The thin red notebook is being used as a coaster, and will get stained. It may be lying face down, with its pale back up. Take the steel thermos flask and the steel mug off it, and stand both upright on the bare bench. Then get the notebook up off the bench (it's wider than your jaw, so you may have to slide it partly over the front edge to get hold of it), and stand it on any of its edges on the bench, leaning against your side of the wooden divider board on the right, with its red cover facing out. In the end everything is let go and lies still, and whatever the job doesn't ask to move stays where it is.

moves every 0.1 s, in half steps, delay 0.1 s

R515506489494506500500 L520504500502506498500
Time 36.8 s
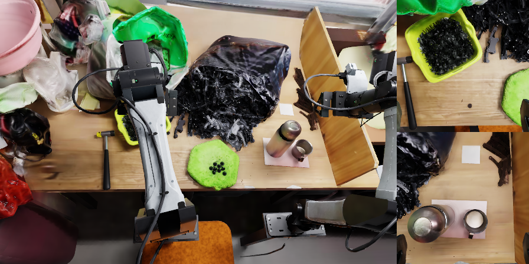C561 R613644355499588547600501502098 L478644348496589545600503503098

R532514481490514501500 L540510497504512498500
R551520470484520501500 L581514495508522497500
R559524465482524501500 L607512491514528495500
R561528463480524500500 L630514487519532492500
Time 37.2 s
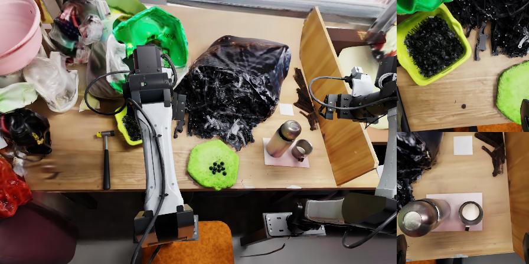C561 R618646351501591542600502493098 L487648348502589545600502493098

R563528461480524500500 L636518485517532491500
R553524468482518499500 L638524483515532489500
R540520475486514499500 L636526485515530491500
R523512484490506497500 L634528485513530491500
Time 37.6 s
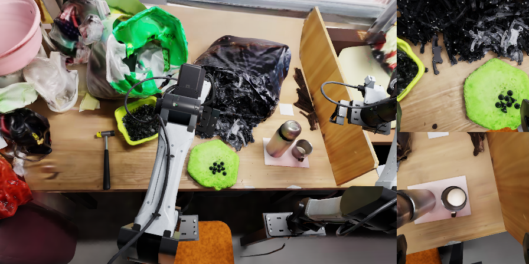C561 R627649345505594533598502479098 L512653347518584551595499468098

R513508489494502498500 L634526485513530491500
R506504495 L632526487513530491500
R504504496 L632528487513530491500
R504504496 L633534489513532493500
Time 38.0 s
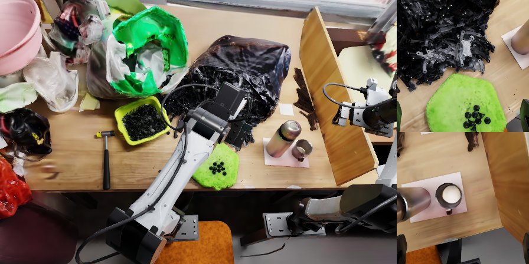C561 R629650344506595531597501478098 L537658345535578552585497447098

R504504496 L633538489510532495500
R504504496 L629536489510532497500
R504504496 L625536488510532497500
R504504496 L607530489510528497500
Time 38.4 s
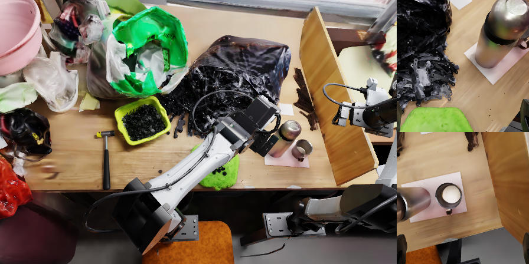C561 R629650344506595530597501478098 L561663343549572549572498430098

R504502496 L591528489510526499500
L565518491508520499500
L549512492506516500500
L529504494504512500500
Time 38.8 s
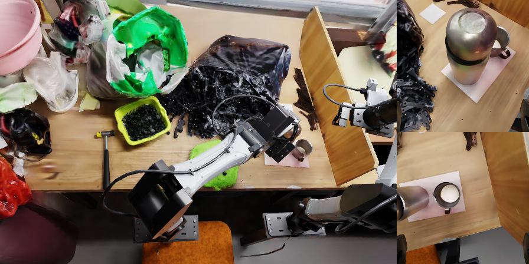C561 R629650344507595530597500478098 L575668342556569545563500422098

L518496497504508498500
L512488499504506496500
L512488499504504496500
L510490499
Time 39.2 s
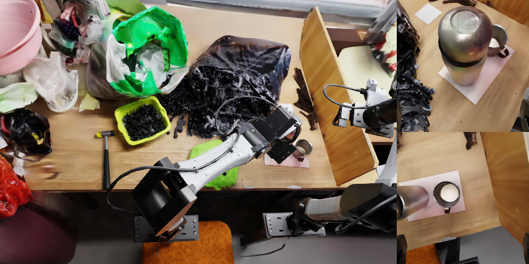C561 R629651344507595529598500478098 L576670342556570544561501421098

L510490499
L510490497
L510490497
L510490497
L510490497
L510490499
L510490499
L508492499
L508492499
L508492499
L506492500
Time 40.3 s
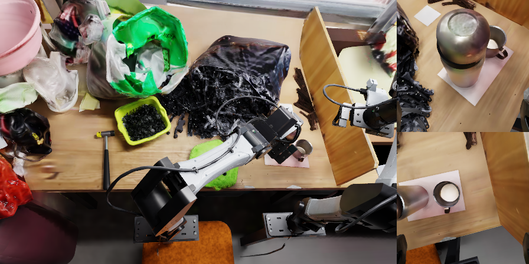C561 R629651344507595529597500478098 L577669342557569544561501420098

L506492500
L506492500
L506492500
L506492500
L506492500
L506494499
L504494498
L504494498
L504494500
L504494500
L515506509
L529518518
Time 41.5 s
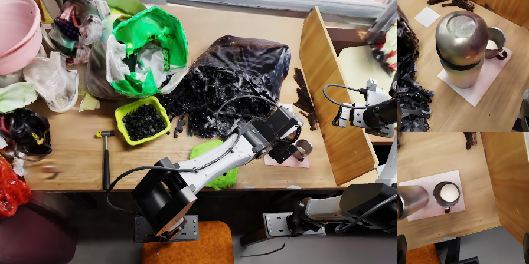C561 R629651344507595529597500478098 L578669342558568545560502420098

L544536528
L551546534
L555544537
L557534539
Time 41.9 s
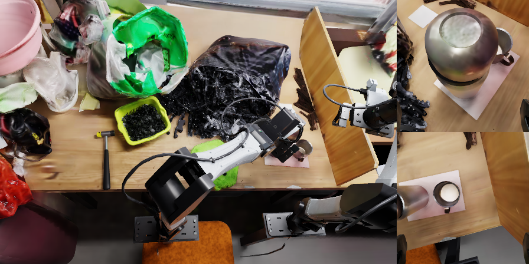C561 R629651344507595529597500478098 L584678347557570544560502420098

L557526539
L555526537
L546520530
L538514525
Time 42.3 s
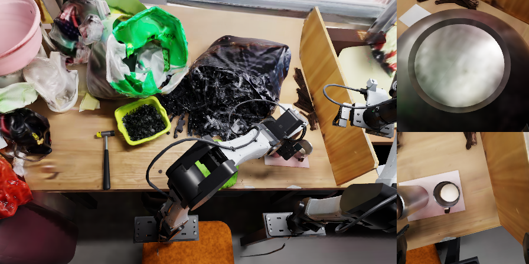C561 R629651344507595529597500478098 L592687352557570544560502420098

L534502521
L532496521
L525490514502502496460
L517494507500502498460
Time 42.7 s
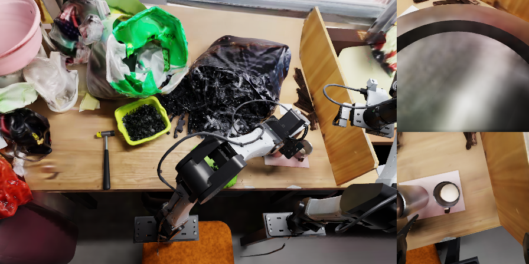C561 R630650344507595529597500478098 L596689355557569544560501420088

L509494507500500498460
L507494507500500498460
L507494509500500500460
L507494509502498500460
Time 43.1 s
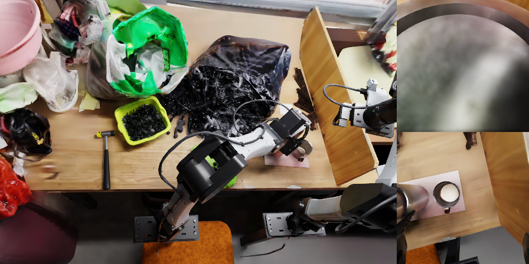C561 R630650344507595529597500478098 L596689355558569543559501419072

L505474506
L503456506
L494418501
L486382501504500494490
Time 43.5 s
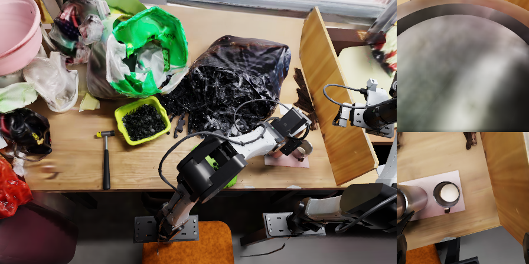C561 R630650344507595529597500478098 L595689354556572542559501419072

L456360502507490489490
L429338506513480483490
L397344512520466478490
L364374513520456478490
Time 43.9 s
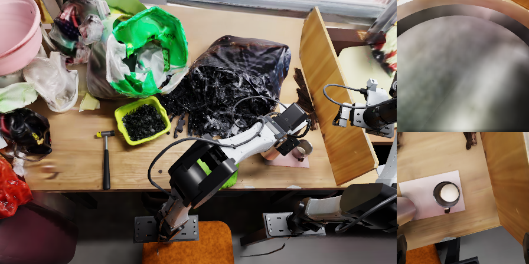C561 R630650344507595529597500478098 L587681351551576540561501421072

L339426509513448485490
L333462508509446493490
R496518502498500502500 L333472506506446495490
R492534501 L335468504509448493490
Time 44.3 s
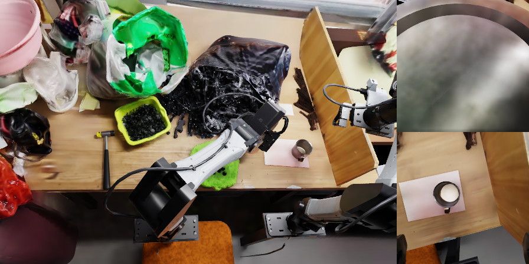C561 R630650344507595529597500478098 L563673350543573554577502436072

R484566501494500501500 L335460504511448491490
R476586496492502503500 L335462502513448491490
R471590492494502501500 L337468501513450493490
R471588492494504501500 L338474499510452495490
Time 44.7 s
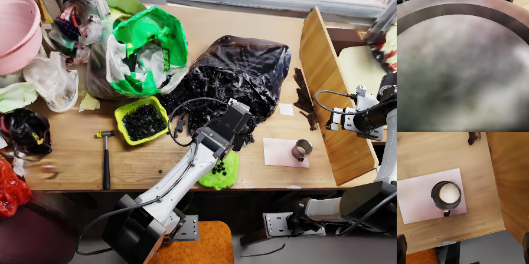C561 R628661345506596527598500479098 L536672349528572564591502458072

R471590490494504501500 L338478497510452495490
R473592492494504501500 L342480493510454497490
R473592490492504503500 L364496491508462497490
R471592490492504503500 L382510490508468499490
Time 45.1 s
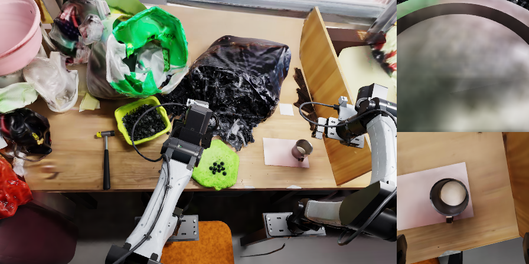C561 R625676346505597524598500479098 L507671349507571571599502488072

R473586490494504501500 L424542492506484499490
R473582488494504501500 L458560497508496499490
R479564488494504501500 L488560497506504497490
R483550489494504501500 L500552498506506497490
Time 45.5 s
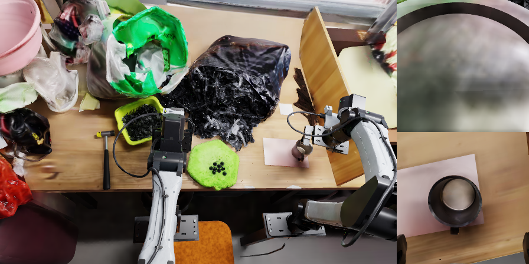C561 R622689346504598521598500479098 L493682347498571571600502501072

R489532491 L504530502508504497490
R491526489 L502516504510502499490
R491520491 L500508506510500499490
R491520491 L498512502506500499490
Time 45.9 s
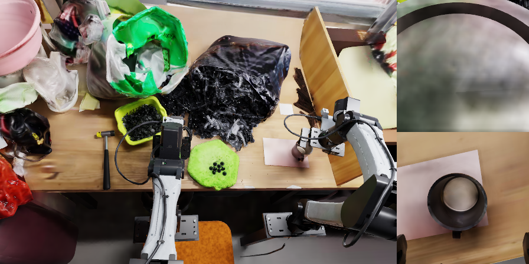C561 R621691345505598520597500478098 L494690347500570571600502499072

R491518491 L498510498
R493518491 L498510496
R493518491 L498510496
R493518491 L499510494
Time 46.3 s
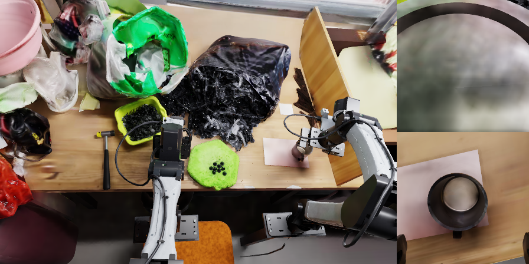C561 R621691345505598520597500477098 L494690348500568573600502499072

R493518491 L499510494
R493518491 L499510494
R493516493 L497510494
R496510496 L499510494
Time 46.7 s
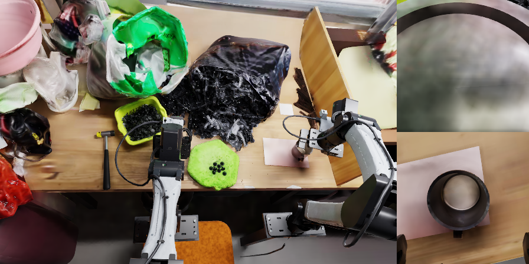C561 R620693345504598519597500477098 L494690348500568573600501499072

R498504498 L499510494
L498508496
L499510494
L499510494
L498508496
L498508496
L498508496
L498510496
L498510496
L498508496
L499508494
L499508494
L498508496
L498508496
L498508496
L498508496
L498508496
L499508494
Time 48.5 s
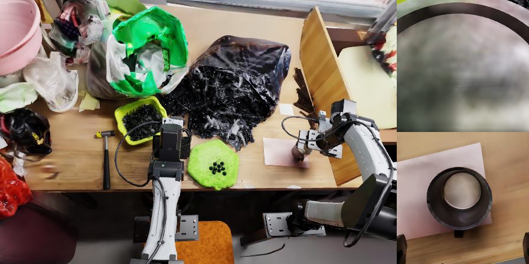C561 R620694344504598519597500477098 L494690348500568574600501499072

L498508496
L498508496
L498508496
R500518500 L498508496498500500527
R498538502 L500508496498500500527
